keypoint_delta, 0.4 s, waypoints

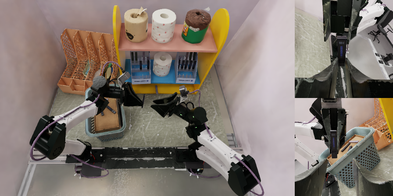R 59 668 367, -87 -27 42, 24 51 82, 46. L -11 666 369, 99 -5 -15, -16 -54 -83, 13. Camera 951, 3 86 51, 100 -3 0

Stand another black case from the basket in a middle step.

R499493501501494496499491498 L502501502501507507498493486
